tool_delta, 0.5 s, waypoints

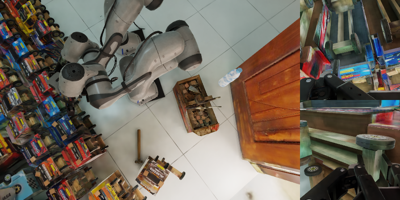R -523 934 316, -62 69 -38, -59 -73 -36, 28. L -404 841 163, -45 88 -15, 28 -3 -96, 88. Camera 1229, 1 98 21, 100 -1 0

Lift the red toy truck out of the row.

R500456400525500501472
